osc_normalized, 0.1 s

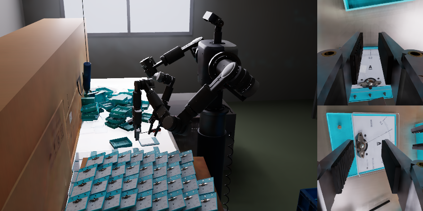R 374 23 56, 38 25 -89, 90 11 42, 32. L 470 49 47, 3 -12 -99, 19 -97 13, 18. Camera 522 1774 875, -10 -93 -34, -99 11 0

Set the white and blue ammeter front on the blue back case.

[0.010, 0.003, -0.020, 0.000, 0.000, 0.000, 0.08, -0.002, 0.000, -0.025, 0.000, 0.000, 0.000, 0.54]
